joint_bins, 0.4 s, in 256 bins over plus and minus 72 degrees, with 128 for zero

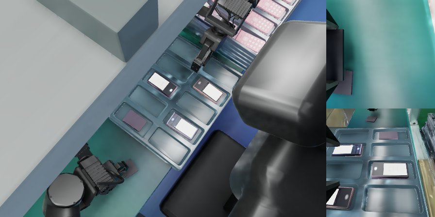R joints -77 -78 105 -119 -140 40 -21, 293 -180 154, 1 60 -80, 1 -80 -60, 54. L joints -44 63 -72 -104 126 56 55, 304 264 41, -3 -5 -100, -21 -98 6, 76. Camera 146 206 944, 18 -24 -95, -80 -60 0

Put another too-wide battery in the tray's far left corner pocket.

128 128 128 128 128 128 128 130 116 107 124 136 112 155 121 166
